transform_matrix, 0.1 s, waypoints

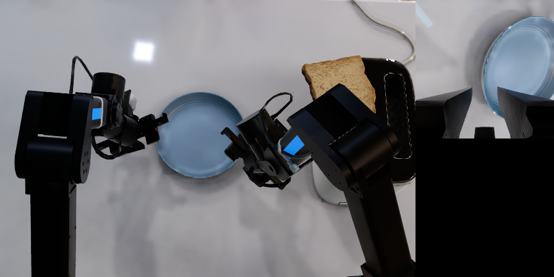R 321 -81 71, 29 27 -92, 69 60 40, 34. L 392 109 68, 3 -40 -92, -9 91 -40, 33. Camera -26 41 1170, 35 -5 -94, -15 -99 0
right matrix: -0.660 0.691 0.295 0.321 0.751 0.604 0.266 -0.081 0.006 0.397 -0.918 0.071; gripper: 0.034
left matrix: -0.995 -0.094 0.026 0.392 -0.097 0.913 -0.396 0.109 0.013 -0.396 -0.918 0.068; gripper: 0.033

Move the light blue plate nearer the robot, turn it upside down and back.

right matrix: -0.661 0.691 0.292 0.320 0.750 0.608 0.260 -0.083 0.003 0.391 -0.920 0.069; gripper: 0.033
left matrix: -0.995 -0.096 0.027 0.392 -0.099 0.914 -0.394 0.109 0.013 -0.395 -0.919 0.068; gripper: 0.032
